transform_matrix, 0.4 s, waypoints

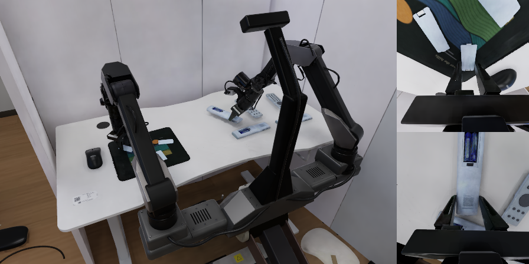R 411 -130 39, 43 22 -88, 44 -90 0, 49. L 410 370 27, 0 -1 -100, -70 72 -1, 27. Camera -472 418 694, 75 -31 -59, -39 -92 0
right matrix: 0.786 0.443 0.431 0.411 0.387 -0.897 0.216 -0.130 0.482 -0.003 -0.876 0.039; gripper: 0.049
left matrix: -0.716 -0.698 0.004 0.410 -0.698 0.716 -0.011 0.370 0.004 -0.011 -1.000 0.027; gripper: 0.027

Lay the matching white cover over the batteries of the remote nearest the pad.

right matrix: 0.793 0.408 0.452 0.323 0.351 -0.913 0.208 -0.041 0.497 -0.006 -0.867 0.052; gripper: 0.036
left matrix: -0.219 -0.976 0.016 0.388 -0.975 0.219 0.027 0.311 -0.030 -0.009 -1.000 0.046; gripper: 0.021
